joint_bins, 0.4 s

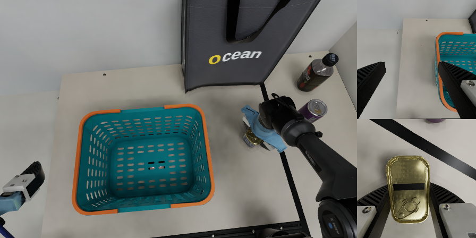R joints 1 98 -58 -11 52 70, 312 -316 28, 7 -17 -98, -88 -47 2, 54. L joints 7 45 -61 -7 68 9, 220 293 275, 69 0 -72, 0 -100 0, 94. Camera 120 -39 699, 38 -3 -92, -11 -99 -1

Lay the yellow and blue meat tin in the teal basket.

127 114 100 133 168 118 37 128 128 128 128 128 128 255
